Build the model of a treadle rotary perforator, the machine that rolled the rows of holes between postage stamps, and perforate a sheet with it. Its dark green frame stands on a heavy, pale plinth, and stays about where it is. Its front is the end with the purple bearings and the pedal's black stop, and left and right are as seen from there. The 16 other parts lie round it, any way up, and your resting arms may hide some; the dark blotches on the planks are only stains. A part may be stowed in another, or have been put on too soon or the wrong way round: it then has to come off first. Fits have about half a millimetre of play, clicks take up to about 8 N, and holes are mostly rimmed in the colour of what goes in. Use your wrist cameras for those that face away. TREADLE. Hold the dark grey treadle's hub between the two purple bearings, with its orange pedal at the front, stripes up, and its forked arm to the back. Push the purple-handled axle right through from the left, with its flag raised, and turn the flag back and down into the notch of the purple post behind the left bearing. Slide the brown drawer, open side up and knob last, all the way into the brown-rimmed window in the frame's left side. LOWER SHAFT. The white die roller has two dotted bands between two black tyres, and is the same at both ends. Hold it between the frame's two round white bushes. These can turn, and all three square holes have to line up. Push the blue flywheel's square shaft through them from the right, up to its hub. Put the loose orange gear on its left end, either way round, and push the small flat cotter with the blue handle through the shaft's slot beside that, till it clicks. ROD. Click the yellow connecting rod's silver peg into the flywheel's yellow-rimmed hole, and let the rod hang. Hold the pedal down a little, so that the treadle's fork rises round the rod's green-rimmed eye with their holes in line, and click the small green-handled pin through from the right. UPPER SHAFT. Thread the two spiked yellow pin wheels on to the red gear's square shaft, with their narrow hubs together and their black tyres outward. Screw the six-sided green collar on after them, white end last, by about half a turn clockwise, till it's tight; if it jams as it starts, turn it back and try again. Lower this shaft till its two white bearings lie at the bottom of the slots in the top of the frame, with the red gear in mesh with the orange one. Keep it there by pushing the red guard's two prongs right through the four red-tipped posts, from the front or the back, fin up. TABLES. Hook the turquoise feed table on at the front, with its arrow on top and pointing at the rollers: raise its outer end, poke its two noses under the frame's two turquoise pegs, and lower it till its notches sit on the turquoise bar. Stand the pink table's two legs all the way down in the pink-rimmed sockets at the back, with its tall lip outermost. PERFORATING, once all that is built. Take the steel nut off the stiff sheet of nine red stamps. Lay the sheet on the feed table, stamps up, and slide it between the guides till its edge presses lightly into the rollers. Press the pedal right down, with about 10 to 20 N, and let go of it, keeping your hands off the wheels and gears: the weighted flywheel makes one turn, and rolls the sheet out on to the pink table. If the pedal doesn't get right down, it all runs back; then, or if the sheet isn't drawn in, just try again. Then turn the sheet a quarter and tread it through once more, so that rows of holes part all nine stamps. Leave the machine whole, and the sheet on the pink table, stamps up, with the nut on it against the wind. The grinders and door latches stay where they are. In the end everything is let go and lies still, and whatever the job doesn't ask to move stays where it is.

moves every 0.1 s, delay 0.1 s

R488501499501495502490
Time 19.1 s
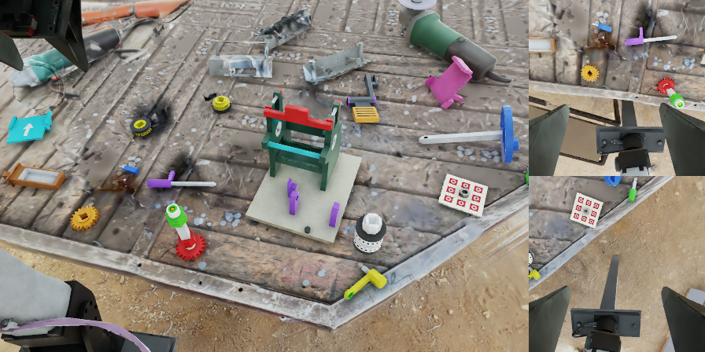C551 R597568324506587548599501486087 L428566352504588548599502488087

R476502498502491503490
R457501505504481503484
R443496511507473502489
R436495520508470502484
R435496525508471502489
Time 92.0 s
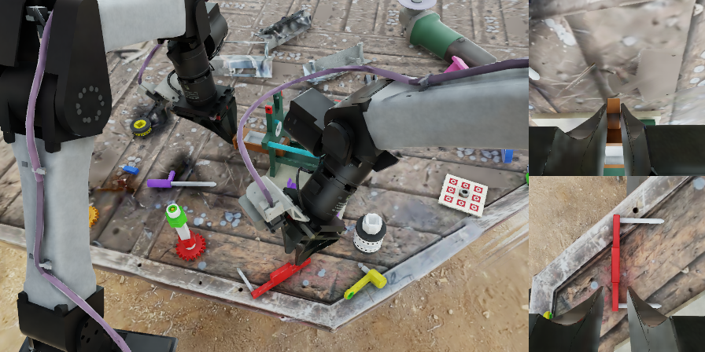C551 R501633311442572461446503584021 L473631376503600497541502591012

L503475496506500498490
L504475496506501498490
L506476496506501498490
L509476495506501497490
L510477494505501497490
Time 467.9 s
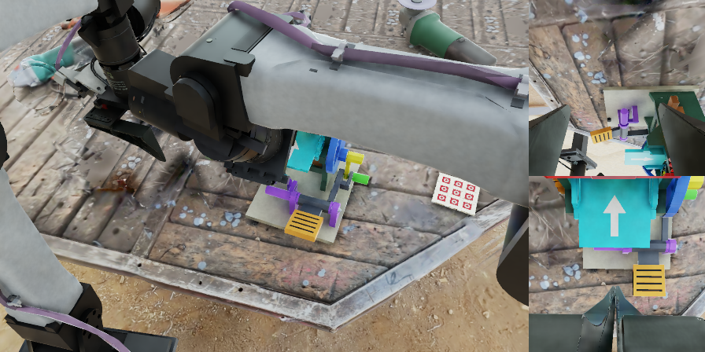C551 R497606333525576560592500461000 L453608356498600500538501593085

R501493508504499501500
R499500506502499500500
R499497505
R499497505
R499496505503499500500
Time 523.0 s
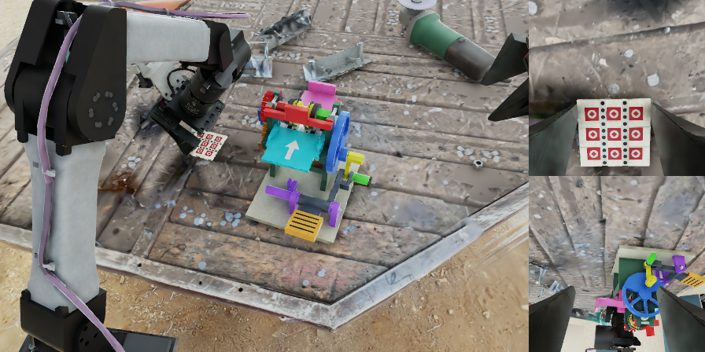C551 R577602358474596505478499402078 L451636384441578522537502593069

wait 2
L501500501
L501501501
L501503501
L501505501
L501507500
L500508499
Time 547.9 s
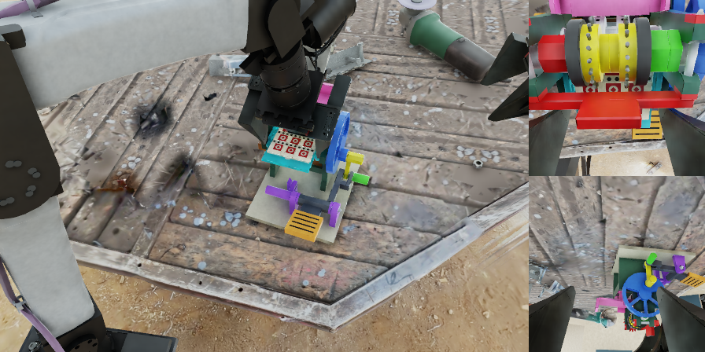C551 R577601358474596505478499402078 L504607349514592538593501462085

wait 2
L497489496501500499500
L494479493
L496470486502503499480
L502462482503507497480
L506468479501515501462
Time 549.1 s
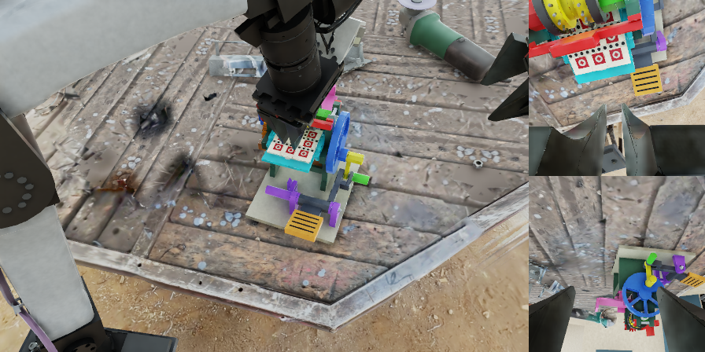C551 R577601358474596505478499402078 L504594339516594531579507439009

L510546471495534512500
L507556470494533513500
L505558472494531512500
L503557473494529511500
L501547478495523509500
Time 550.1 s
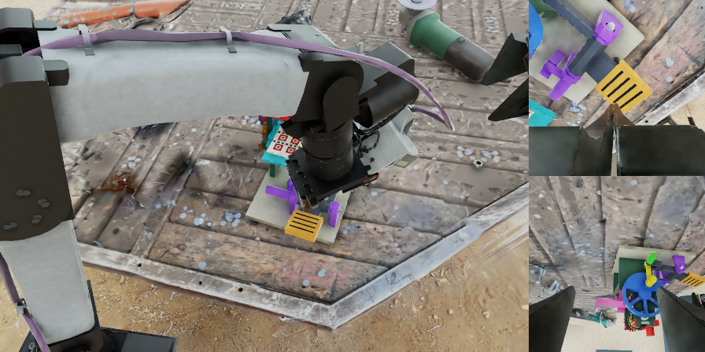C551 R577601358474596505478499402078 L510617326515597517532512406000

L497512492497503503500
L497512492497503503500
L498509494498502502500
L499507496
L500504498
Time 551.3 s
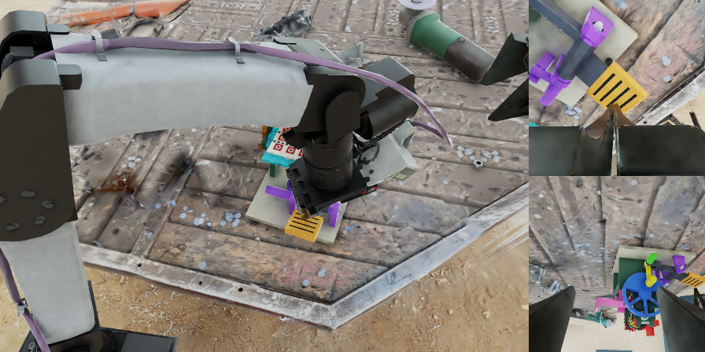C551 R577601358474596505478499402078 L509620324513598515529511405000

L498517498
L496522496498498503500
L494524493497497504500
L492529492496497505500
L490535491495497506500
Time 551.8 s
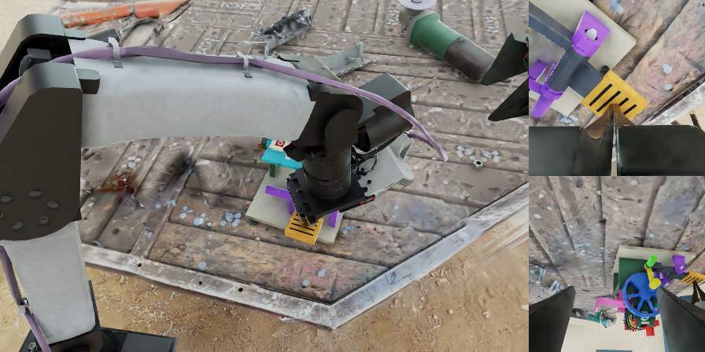C551 R577601358474596505478499402078 L509626323513598515529510405000

L489535491495497507500
L488535491494497507500
L487533490494497507500
L486531489494497507500
L485528489493498508500
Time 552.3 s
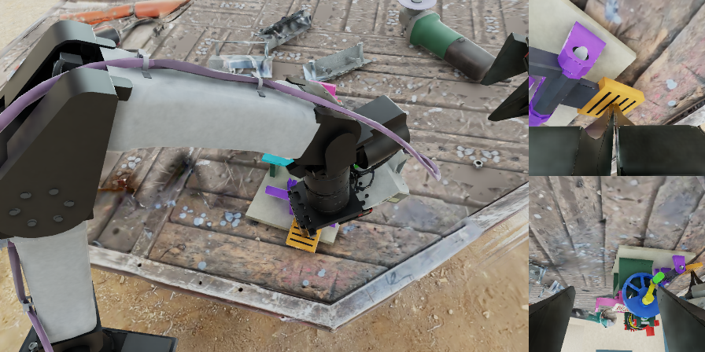C551 R577601358474596505478499402078 L509633323512598515529511405000

L485526489493500508500
L485525489493499508500
L485525489493499508500
L485525489493499508500
L485525489493499508500
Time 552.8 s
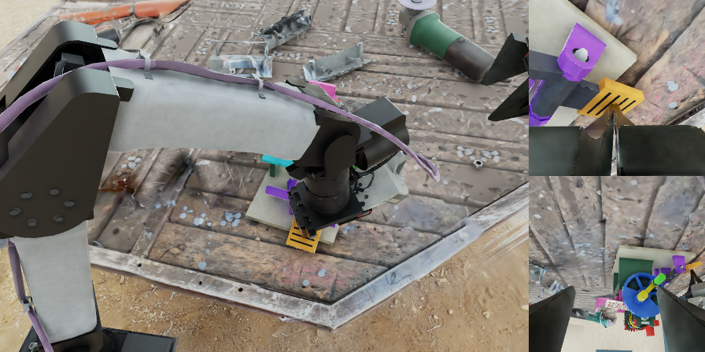C551 R577601358474596505478499402078 L509633323512598515529511405000

L485525489493499508500
L485525489493499508500
L485525489493499508500
L485525489493499508500
L492508492495499504500
L498491496497500501500
L499475501500499500500
L501460506503499498500
L506448510506499494500
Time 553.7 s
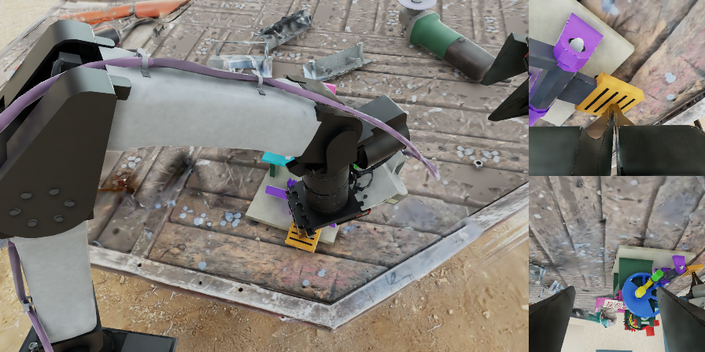C551 R577601358474596505478499402078 L508631322510599513529510405000

L509439512508499492500
L509444512508499491500
L508452512508499491500
L504476506503499495500
L501495501500499499500
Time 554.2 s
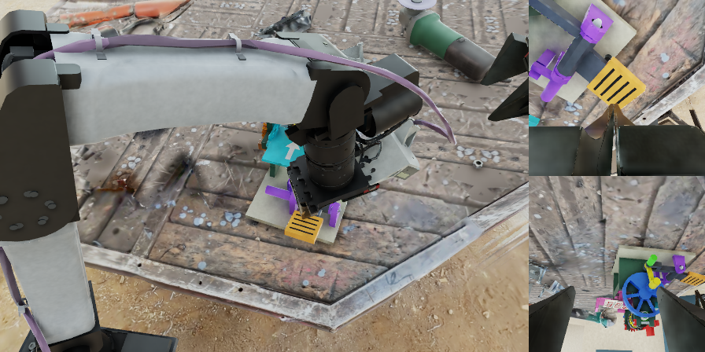C551 R577601358474596505478499402078 L509619323512598515529511405000

L500498500
L500497501
L500497501
L500497501
L500497501
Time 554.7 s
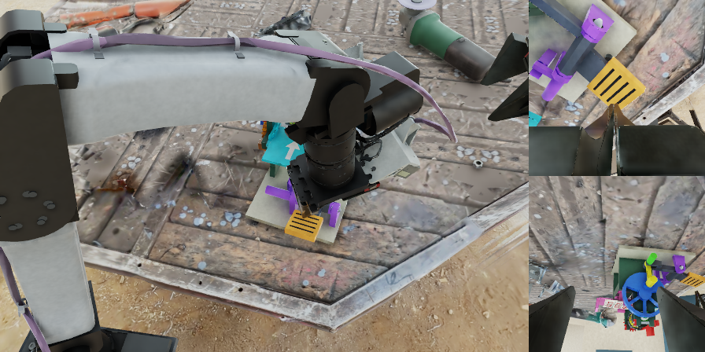C551 R577601358474596505478499402078 L509618323512598515529511405000

L500497501
L500497502
L500497501
L500497501
L500497501
L500497501
L501497501
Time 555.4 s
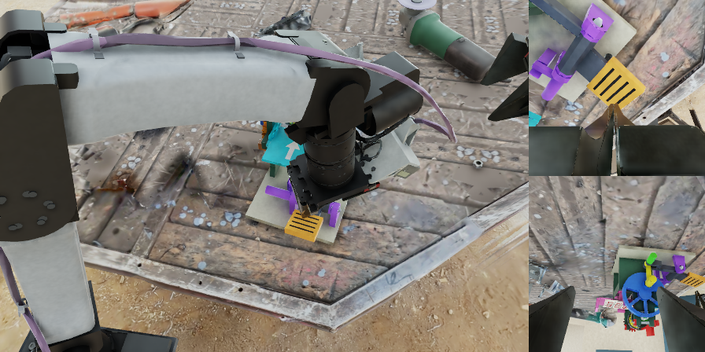C551 R577601358474596505478499402078 L509618323512598515529511405000

L501497501
L501497501
L501497501
L501497501
L501497501
L501497501
L501498501
L501498501
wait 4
R501502504500499493487 L492487502499498497514
R502503508500497487487 L483475505497495493512
R506516510497496476481 L475457513495487487521
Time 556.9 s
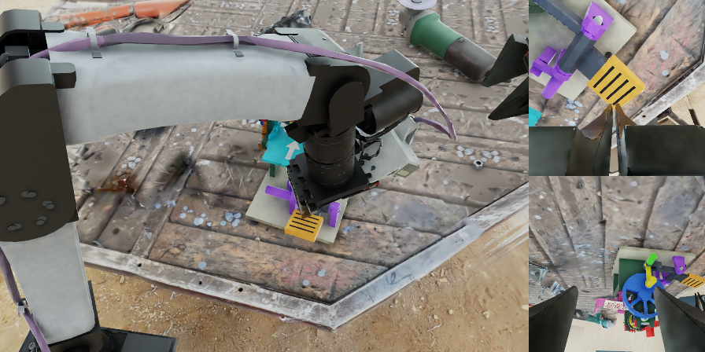C551 R577601359476597506479500402069 L509617323512598514530510405007

R508531512493496468487 L471446518493480482512
R509552506488497463489 L467451521490475484519
R512563503487497460500 L467459522488472486512
R517563500490497458500 L468475525485469492519
R521560501493497456500 L470486528483467495513
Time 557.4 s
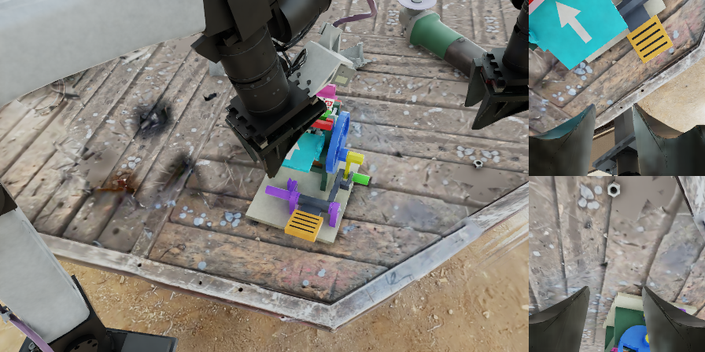C551 R577615362513599499488500401050 L493597333524596512559495419038

R524549501496498462500 L475490531484465496519
R524540500498498468500 L477496532484463497512
R527530498498499478500 L478498532484462498519
R529524495497500485500 L479498532484461498513
R522519494496500490500 L481501533484460498519
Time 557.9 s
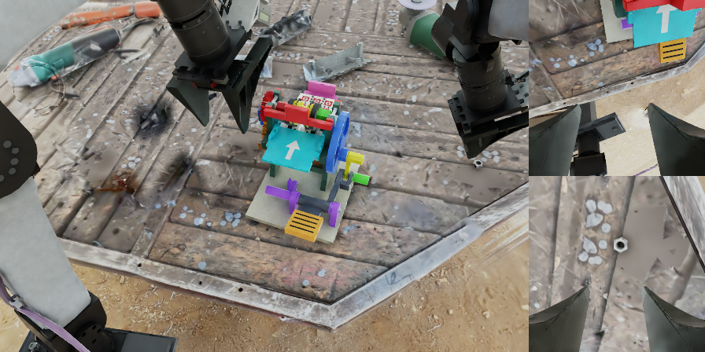C551 R583631363547588499493502400050 L480590347523597507589482459068

R517517494496500493500 L482505533484460498512
R513514495497501495500 L484508532484459498509
R511512495497502496500 L486510532483459499500
R509511496497502497500 L488512531483458498500
R508510496497501497500 L490515532483458498500
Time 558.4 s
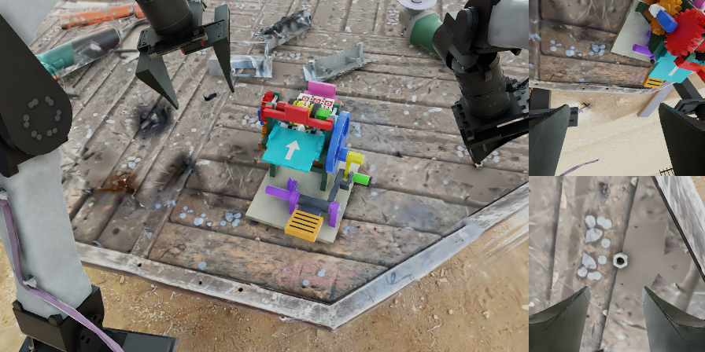C551 R586634363551586499493503400050 L471589361521598503597478513085

R508510496497501497500 L491519532483457497500
R508510496497501497500 L493521534484457497500
R507510496497501497500 L497524528482459497500
R506509497497501497500 L502525523481461496500
R504506498498501498500 L502532518478462496500
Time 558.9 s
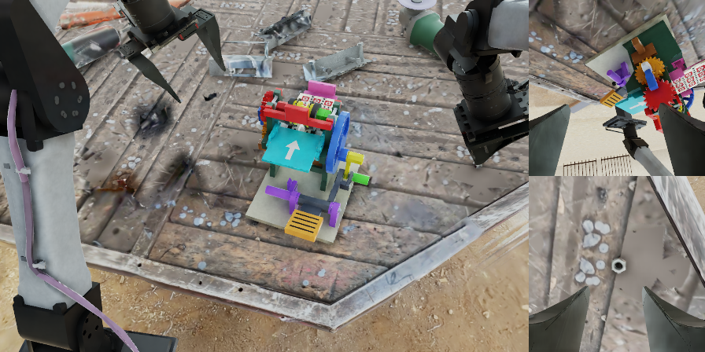C551 R587635362552585497492502400050 L466594373523597499576483563085

R502503499 L501537515477461497500
L499534512479468497500
L499531509482474498500
L500524505487484498500
L500520501490490498500
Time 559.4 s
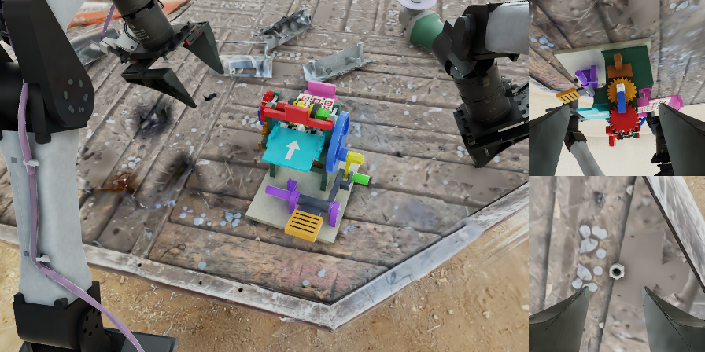C551 R588636362553584496492501400050 L466601378528596491545495589085

L499518500492495499500
L498517499493497499500
L498517499493498499500
L498517499494498499500
L498516499494498500500
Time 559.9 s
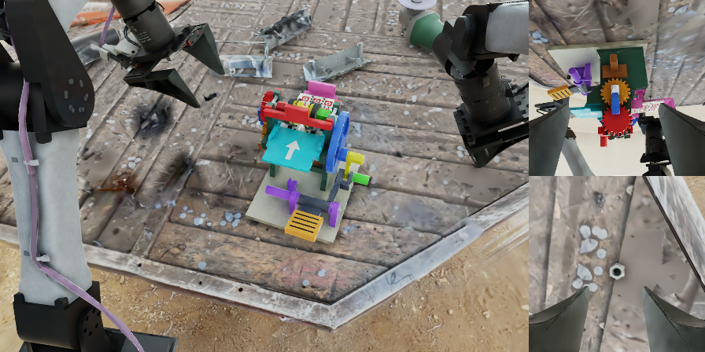C551 R588636362553584496491501400050 L466602378529595489540498592085

L499510499496499500500
L500504500
hold
hold
hold
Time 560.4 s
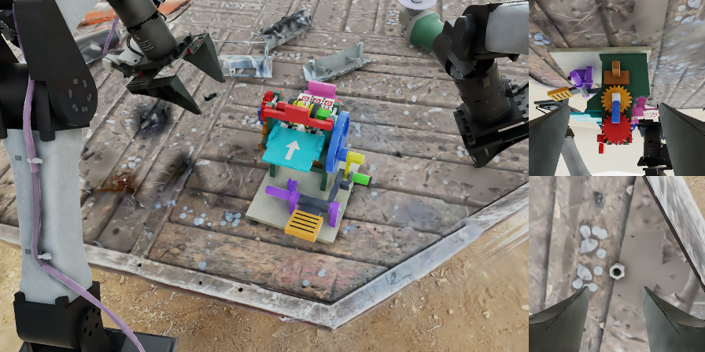C551 R588636362554584496491501400050 L466606378530594486539501592085

R502503499499499500500
R504506499499498500500
R508512498
R510515497
R509512496497498500500
R506509497497497500500
R503505499499498500500
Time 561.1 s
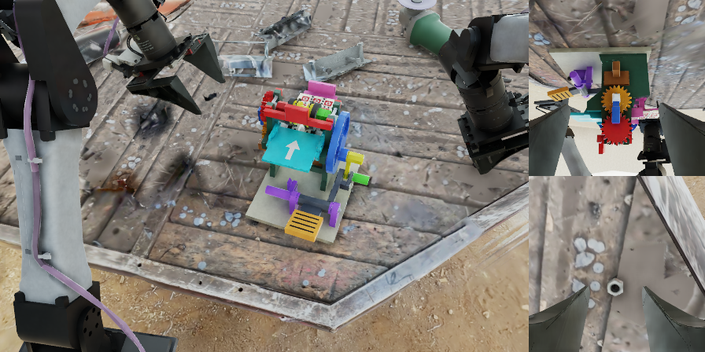C551 R591641361553584496490501400050 L466606378530594486539502592085

R501503499499499500500
hold
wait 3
R500501501
R500502501
R500501501500499500460
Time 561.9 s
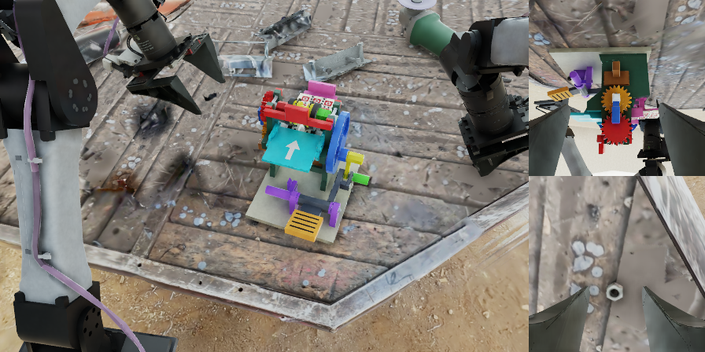C551 R591642361553584495491500400050 L466606378530594486539502592085

R500499501501499500460
R500499501501500500477
R500499500500500500494
R500499500500500500494
R500499500500500500494
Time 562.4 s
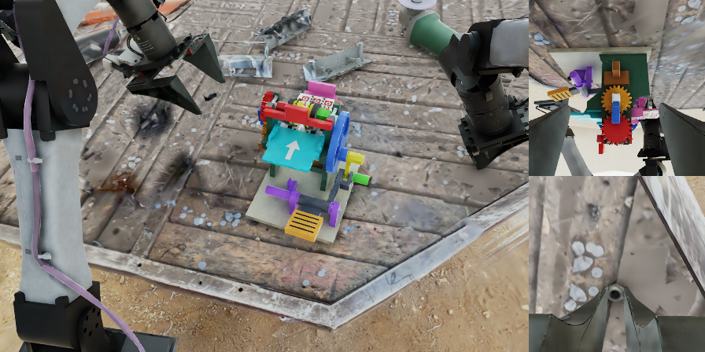C551 R591642361553584495491500400015 L466606378530594486539502592085

R500483506504500500490
R500467511507500500490
R495454513508498500490
R490443513509497500490
R481429512508491503490
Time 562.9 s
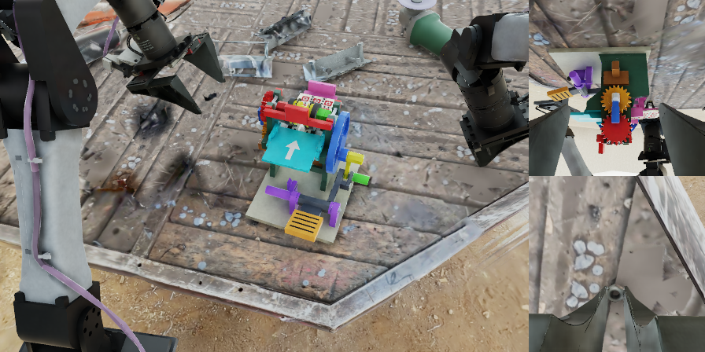C551 R591639361553584495491499400015 L466606379530594486539501592085

R472420511507486506490
R458417512506477508490
R448420512506470510490
R441438511502464510490
R438454510498460509490
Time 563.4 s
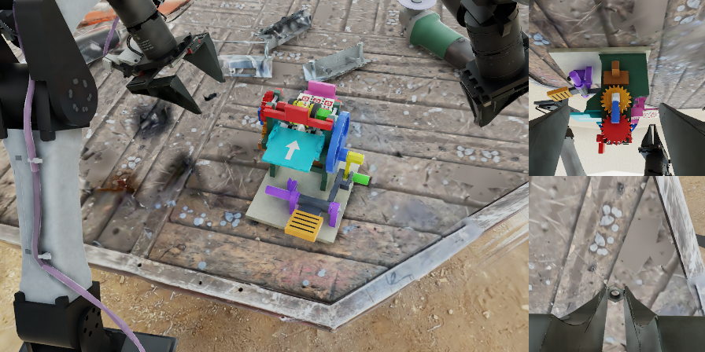C551 R581614364548587506512500401015 L466606379530594486539501592085

R435461508498457508490
R434466508498455507490
R434475507497453505490
R435479506498452504490
R434482507500452503490
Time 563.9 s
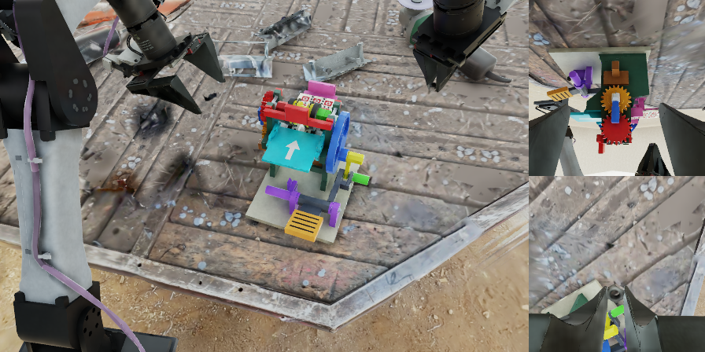C551 R558599368532591528561503421015 L466606379530594486539501592085

R433483509503451503490
R438497513502454500490
R445511515500456497490
R444515512501456496490
R440511509503454497490
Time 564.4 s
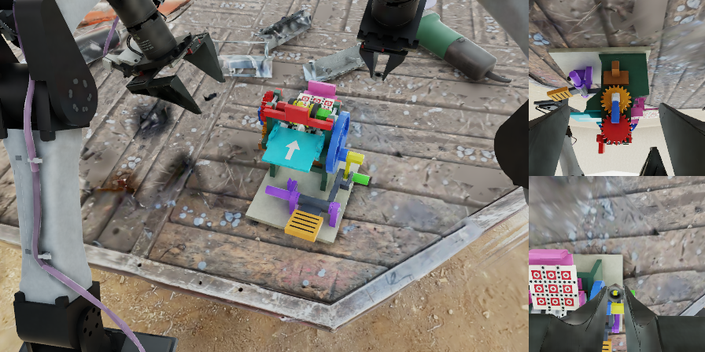C551 R537599374513590542594503465015 L466606379530594486539501592085

R439500502506453498490
R440495497508453499490
R452507494506462498490
R464513490504469498490
R477504489504480500490
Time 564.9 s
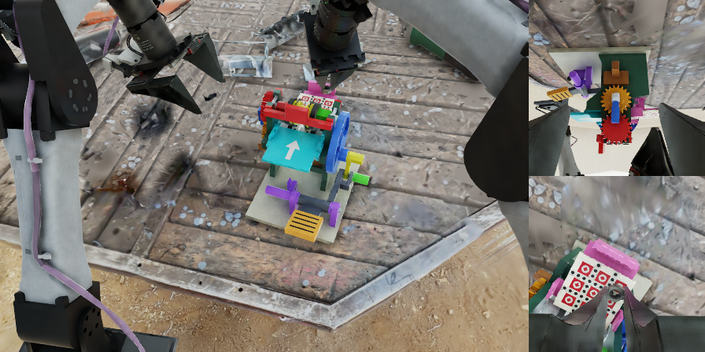C551 R518608378493586550599499515015 L466606379530594486539501592085

R485495489504487502490
R488490489503492503490
R488492489501494503490
R488491490500495503490
R488491490500495503490
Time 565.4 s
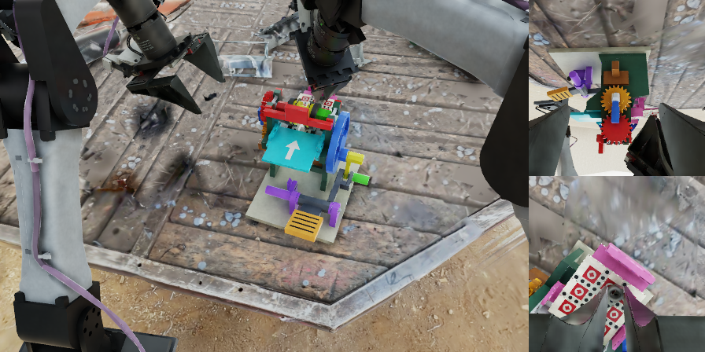C551 R517612378489585552597497525015 L466606379530594486539501592085

R488492490500495503490
R488491490500495503490
R488491490500495503490
R489492491500496503490
R491492493500497503490
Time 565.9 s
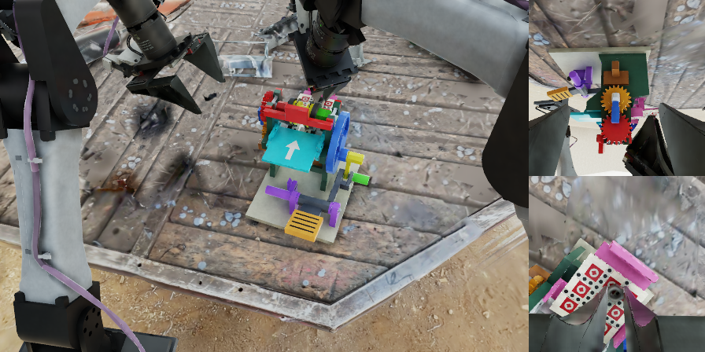C551 R516612377488585552596497527015 L466606379530594486539501592085

R495492496500498503490
R498492499
R501493501
R503493502
R503495502
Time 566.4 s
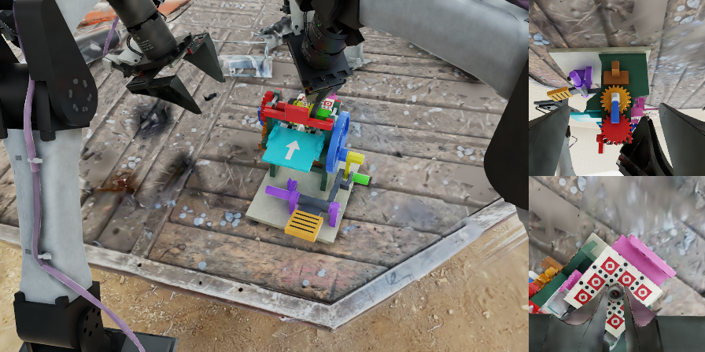C551 R513611375484585550595500530015 L466606379530594486539501592085

R502496503
R502498502
R502499502
R502499502
R501499502
R501499502
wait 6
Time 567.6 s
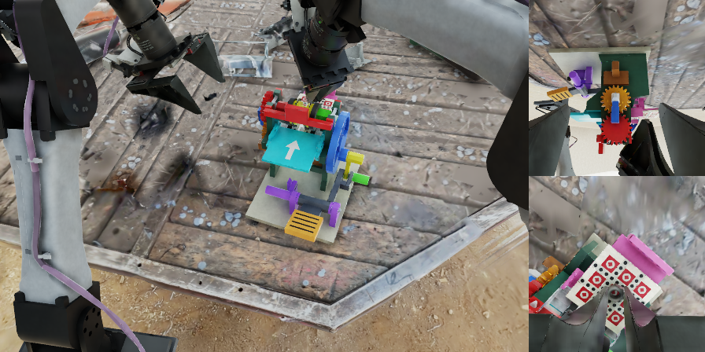C551 R513610375484585551595501530015 L466606379530594486539501592085

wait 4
R500502500
R500502500
R500503500
R500503500
R500504500
R500504500
R500504500
R500505500
R500505500
R500506499
R501507498
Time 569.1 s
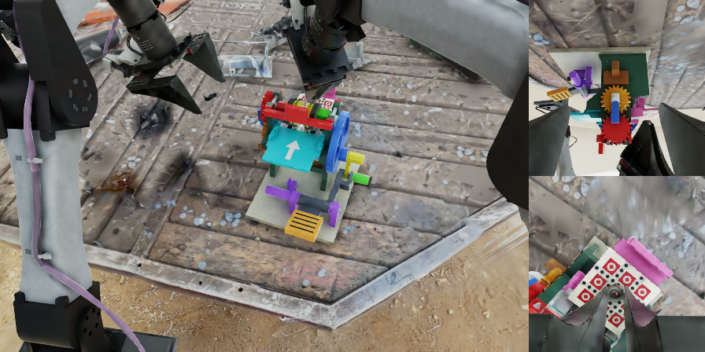C551 R513609376483584552595501530015 L466606379530594486539501592085

R501507498
R501506498
R501506498
R501505499
R501505498
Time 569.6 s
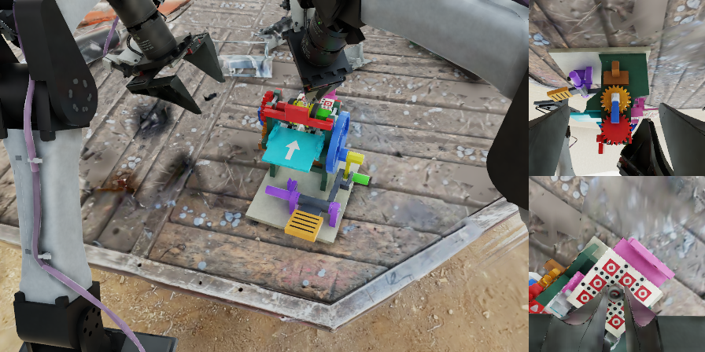C551 R513610376483584551595501530015 L466606379530594486539501592085

R501504499
R501503499
R500501500
R500501500
hold
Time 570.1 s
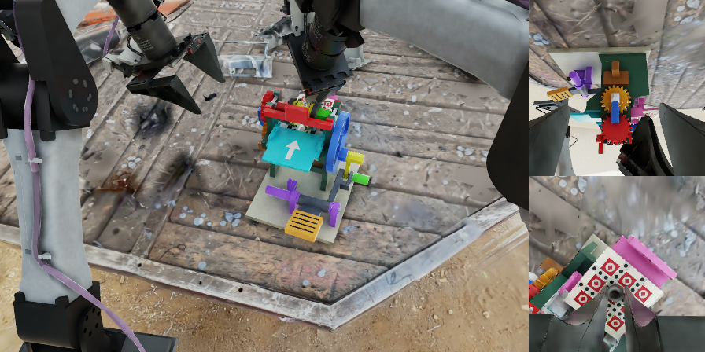C551 R513611375484585551595501530015 L466606379530594486539501592085

hold
R500500500
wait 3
R500500500500500500514
R500500500500500500512
R500500500500500500510
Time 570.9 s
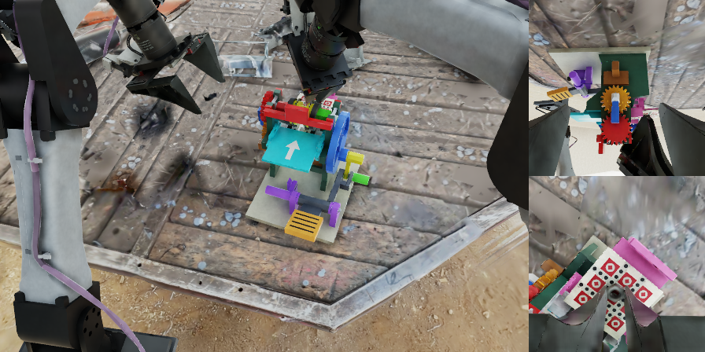C551 R513611376483584551595501530016 L466606379530594486539501592085

hold
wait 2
R500491501501500501500
R499483502502500501500
R505475504503501502500
R509469508504502502500
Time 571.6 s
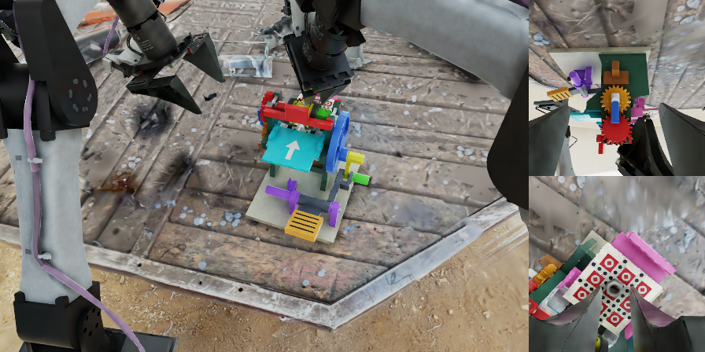C551 R513611375484585550595500530026 L466606379530594486539501592085

R513465505504502502516
R514459504505502502516
R517464497504501501527
R521466493504500501518
R524462493507499502510
